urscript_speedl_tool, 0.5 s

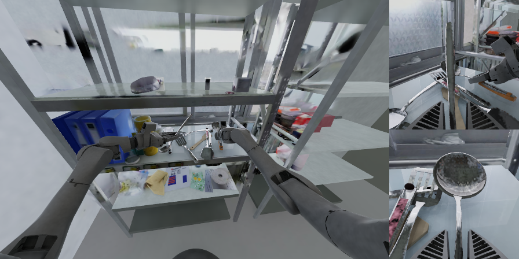R 207 500 771, 6 55 84, 100 -5 -3, 24. L -112 374 578, 71 24 66, 68 -1 -73, 27. Base. Camera 541, 0 50 87, 100 -1 0

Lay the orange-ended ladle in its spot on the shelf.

speedl(in_tool([0.005, 0.003, -0.002, 0.00, 0.00, 0.00]), a=5) # right
rq_move(255) # right
speedl(in_tool([0.000, 0.000, 0.000, 0.00, 0.00, 0.00]), a=5) # left
rq_move(255) # left
set_base([0.000, 0.000, 0.000])
